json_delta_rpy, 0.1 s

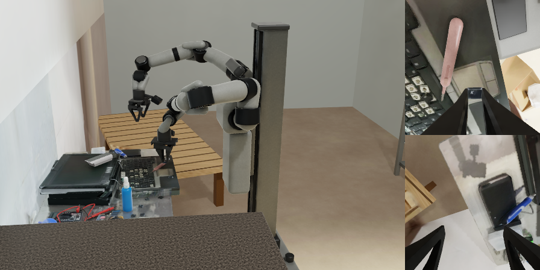R 428 -294 177, 0 0 -100, 42 91 0, 67. L 335 5 79, -1 0 -100, -95 30 1, 16. Base. Camera 455 1825 855, -14 -93 -34, -99 15 0

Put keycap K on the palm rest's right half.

{"right": {"grip": 0.76}, "left": {"position": {"x": -1.9, "y": -14.1, "z": -0.2}, "rotation": {"roll": -0.1, "pitch": 0.1, "yaw": -0.5}, "grip": 0.14}}
